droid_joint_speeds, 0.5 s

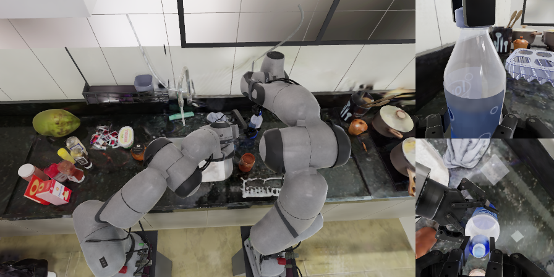R joints 20 11 -24 -113 4 123 -53, 589 -337 222, 0 -1 -100, 73 -68 1, 29. L joints -58 57 19 -80 -141 137 138, 592 -348 104, 33 -91 -26, -94 -34 1, 64. Camera -146 -29 1158, 53 -4 -85, -5 -100 1

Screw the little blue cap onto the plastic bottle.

[0.00, 0.00, 0.00, 0.00, 0.02, -0.01, 0.70, 1.00, 0.00, 0.00, 0.00, 0.00, 0.00, -0.01, 0.00, 0.73]
